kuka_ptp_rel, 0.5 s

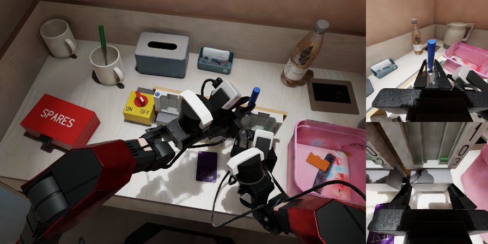R joints 40 117 -43 -38 -37 23, 393 -126 43, 90 -3 -43, -4 -100 -1, 75. L joints -47 125 -79 -37 -6 -2, 417 -84 183, 68 -72 -13, -73 -68 -4, 14. Camera 46 -7 692, 49 10 -86, 21 -98 0

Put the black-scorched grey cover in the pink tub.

R: PTP_REL {A1 1.87, A2 -1.63, A3 2.80, A4 0.10, A5 -1.40, A6 1.70}
R: GRIP(34.2)
L: PTP_REL {A1 -0.10, A2 -0.03, A3 0.03, A4 0.01, A5 0.30, A6 -0.10}
L: GRIP(0.0)
